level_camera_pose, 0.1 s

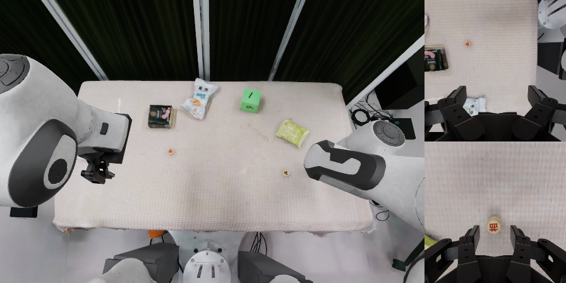R 388 787 191, 0 100 -1, -5 -1 -100, 44. L -237 535 161, 0 100 1, -9 1 -100, 85. Camera 853, 0 94 35, 100 0 0
R597697298500600499495499400044 L441634290500600501491501400085

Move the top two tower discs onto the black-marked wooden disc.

R597700298500600500495500400044
